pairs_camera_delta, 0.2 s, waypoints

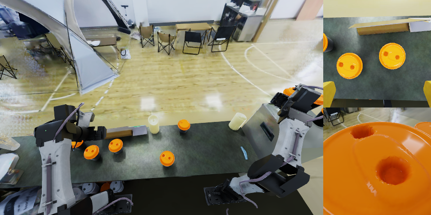R 647 -34 643, 63 -30 71, 74 50 -45, 72. L -342 132 624, -2 24 97, 100 -7 4, 94. Camera 850, -2 -65 -76

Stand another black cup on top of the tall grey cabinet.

R: position x=+46 y=-3 z=+16 rotation rx=+0.3 ry=+0.4 rz=+0.5 grip=-1 | L: position x=+0 y=+0 z=+0 rotation rx=+0.1 ry=+0.0 rz=+0.1
